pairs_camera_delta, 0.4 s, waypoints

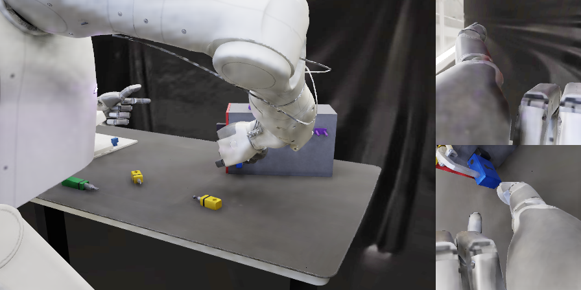R 48 34 1002, 8 18 98, 100 2 -9, 35, tips -45 -78 197, -42 -121 196, -23 -77 98, -3 -80 91, 15 -87 82. L -221 -138 1214, 99 -15 -7, 11 28 95, 97, tips -57 47 199, -60 162 196, -20 77 100, 0 78 93, 19 82 85. Camera 397, 0 -96 -29

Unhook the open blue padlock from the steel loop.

R: position x=+5 y=-4 z=+15 rotation rx=-1.5 ry=-0.8 rz=-0.8 grip=-1
